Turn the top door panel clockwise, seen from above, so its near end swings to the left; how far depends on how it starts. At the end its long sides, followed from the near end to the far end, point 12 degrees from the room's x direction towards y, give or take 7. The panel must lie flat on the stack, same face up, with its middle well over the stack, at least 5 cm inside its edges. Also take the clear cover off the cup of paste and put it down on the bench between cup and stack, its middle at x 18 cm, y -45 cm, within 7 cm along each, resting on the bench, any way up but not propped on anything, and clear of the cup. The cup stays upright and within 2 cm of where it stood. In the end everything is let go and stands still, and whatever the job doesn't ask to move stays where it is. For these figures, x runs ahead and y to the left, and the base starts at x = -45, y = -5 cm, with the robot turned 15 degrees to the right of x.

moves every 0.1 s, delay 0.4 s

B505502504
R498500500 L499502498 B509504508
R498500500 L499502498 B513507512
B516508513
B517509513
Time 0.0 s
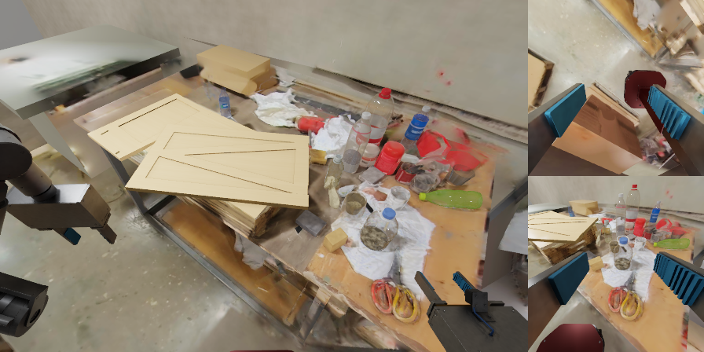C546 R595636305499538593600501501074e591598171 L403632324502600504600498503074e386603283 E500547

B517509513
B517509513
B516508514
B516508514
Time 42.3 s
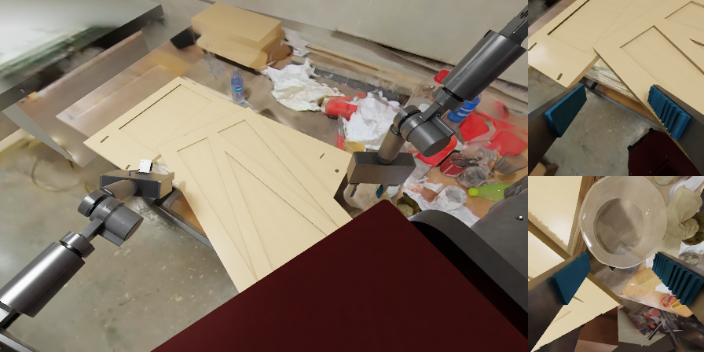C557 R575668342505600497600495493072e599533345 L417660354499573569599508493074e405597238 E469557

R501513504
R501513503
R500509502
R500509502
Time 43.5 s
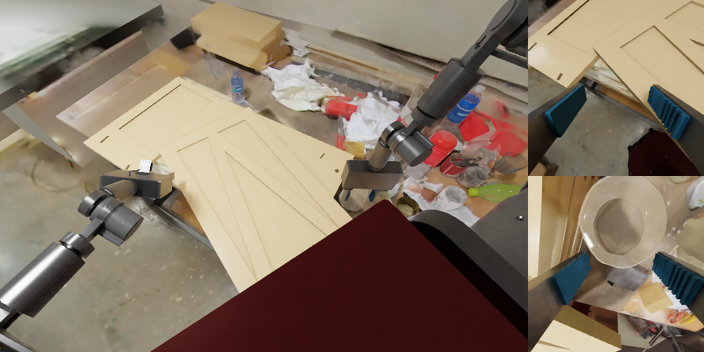C557 R576683346505600497600494493072e593545349 L417660354499573569599508493074e405597238 E469557

R500506500
R500505500
R500505499
R500505499
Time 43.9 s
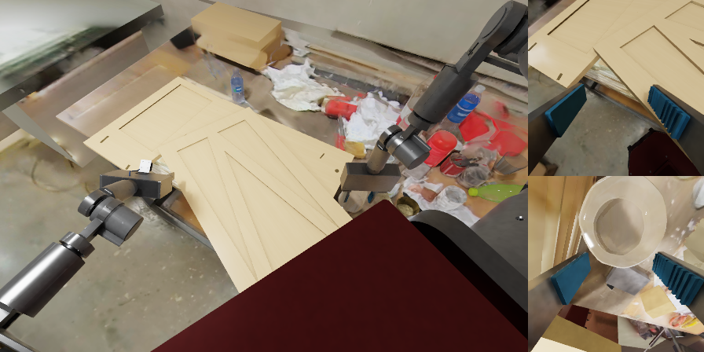C557 R576686346505600497600494493072e592548349 L417660354499573569599508493074e405597238 E469557

R500504500
R500503500
R500502500
R500503500
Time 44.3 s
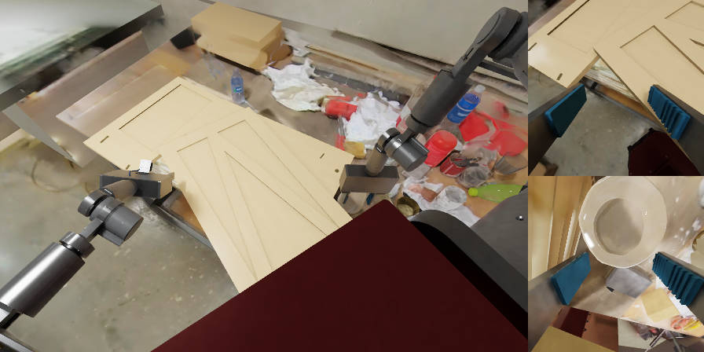C557 R576688346505600497600495493072e592550349 L417660354499573569599508493074e405597238 E469557

R500504500
R500504500
R500504500
R500504500
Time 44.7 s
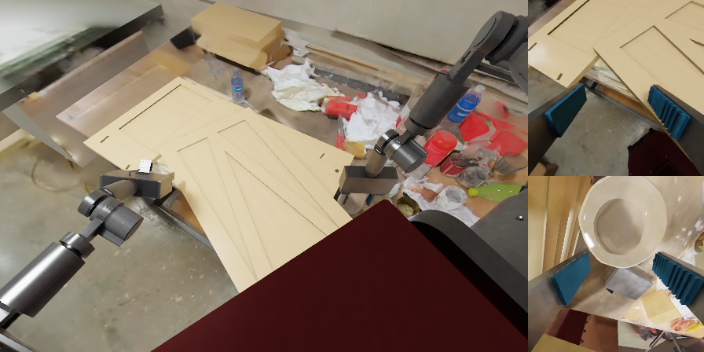C557 R576690346505600497600494493072e591552349 L417660354499573569599508493074e405597238 E469557

R500503499
R500503499
R500503500
hold
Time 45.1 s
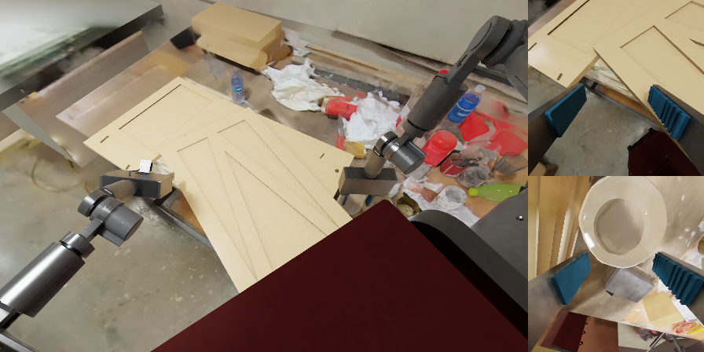C557 R576691346505600497600494493072e591553349 L417660354499573569599508493074e405597238 E469557

hold
hold
hold
hold
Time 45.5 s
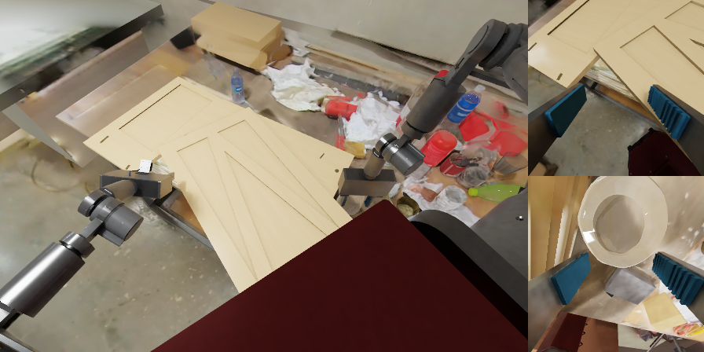C557 R576693346505600497600495494071e591554349 L417660354499573569599508493074e405597238 E469557

R500500500500500500514
hold
hold
hold
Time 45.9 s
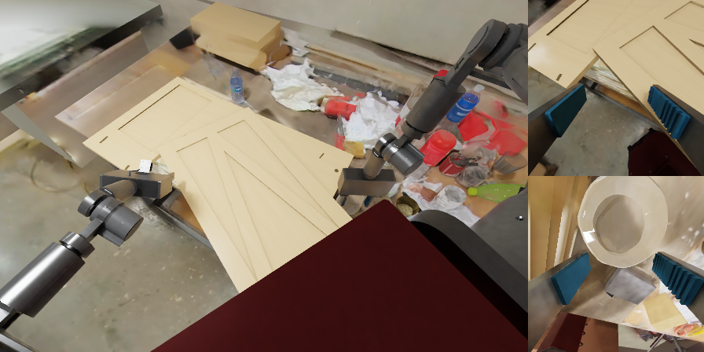C557 R576693346505600497600495494071e591554349 L417660354499573569599508493074e405597238 E469557

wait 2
R500498497
R500496494
R500491496
R501487499
R500486501
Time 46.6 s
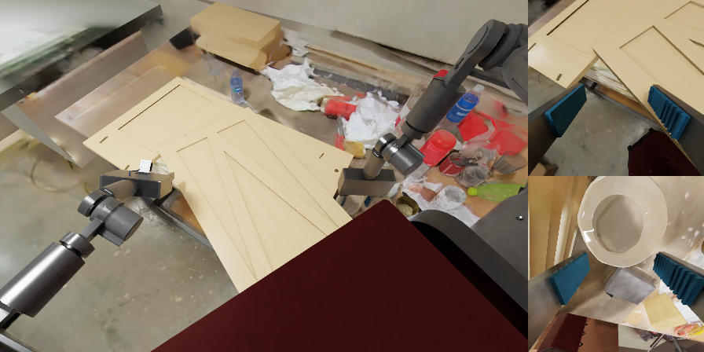C557 R576693346505600497600495494074e591554349 L417660354499573569599508493074e405597238 E469557

R500486500
R500486500
R500486501
R499486501
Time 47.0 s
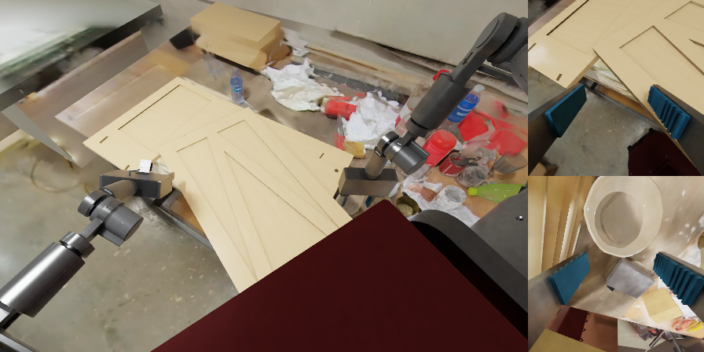C557 R575689345505600497600495494074e593551349 L417660354499573569599508493074e405597238 E469557

R500487501
R500486501
R500486500
R500486501
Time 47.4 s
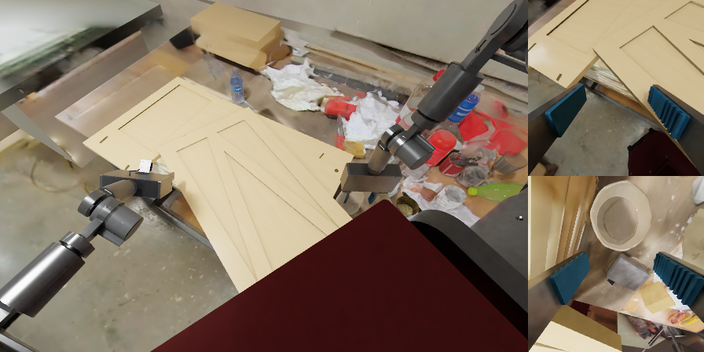C557 R575683344505600497600495494074e594546349 L417660354499573569599508493074e405597238 E469557

R500486501
R500486501
R500486501
R500490501
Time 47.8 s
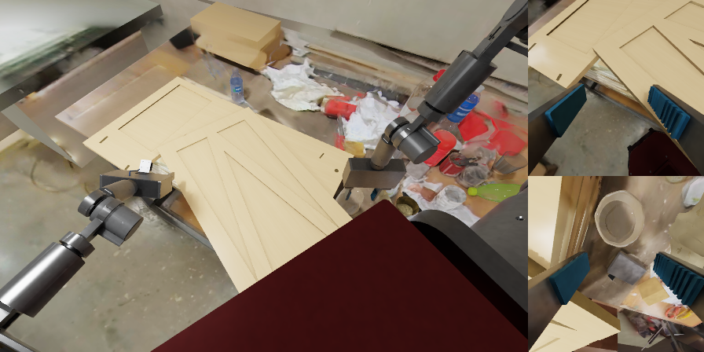C557 R575677344505600497600495495074e596540348 L417660354499573569599508493074e405597238 E469557

R500496500
hold
hold
hold
